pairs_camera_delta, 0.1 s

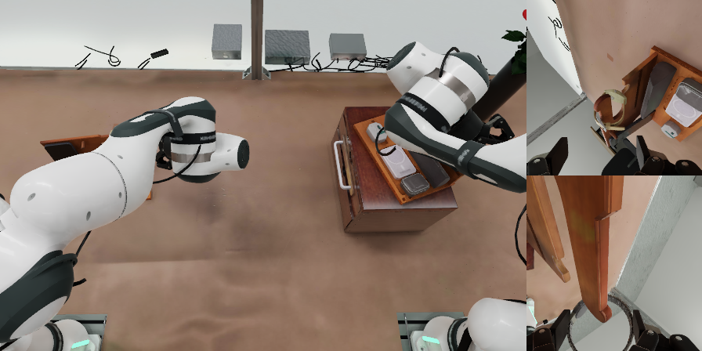R 524 -30 751, 75 56 35, 66 -57 -49, 69. L -336 -98 944, -82 -14 55, 6 94 33, 74. Camera 1021, 2 -45 -89

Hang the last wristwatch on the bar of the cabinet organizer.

R: position x=-14 y=-30 z=+20 rotation rx=-1.0 ry=+1.1 rz=+1.0 grip=-40 | L: position x=+0 y=+0 z=+0 rotation rx=+0.0 ry=-0.1 rz=+0.1 grip=-1
